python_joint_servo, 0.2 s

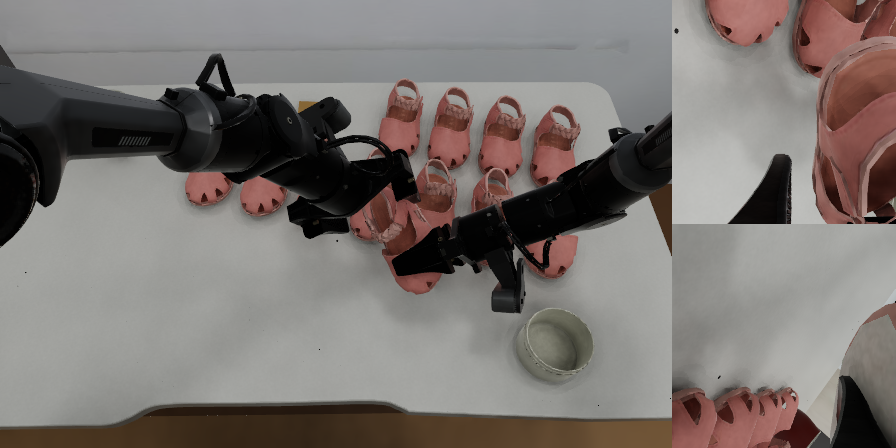R joints 7 134 -54 85 59 76, 288 -74 124, -8 85 -53, -53 41 75, 40. L joints -37 119 -68 -51 20 -2, 332 -32 185, 21 -52 -83, 7 -84 55, 91. Camera -8 24 712, 52 -1 -86, -3 -100 0
right.servo_j([0.120, 2.342, -0.937, 1.487, 1.035, 1.331])
right.gripper.move(0.040)
left.servo_j([-0.651, 2.070, -1.182, -0.885, 0.344, -0.030])
left.gripper.move(0.091)

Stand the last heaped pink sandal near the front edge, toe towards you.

right.gripper.move(0.000)
left.servo_j([-0.659, 2.103, -1.201, -0.925, 0.330, 0.003])
left.gripper.move(0.090)
